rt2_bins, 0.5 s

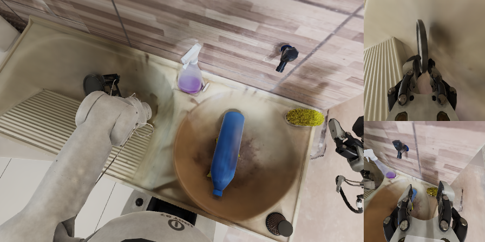R 468 -292 268, 86 40 -31, 42 -91 1, 62. L 430 485 -137, 22 88 -42, 65 -45 -61, 15. Camera 231 25 705, 24 9 -97, 34 -94 0

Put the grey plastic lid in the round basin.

0 128 128 128 128 128 128 124 128 126 148 120 127 123 255
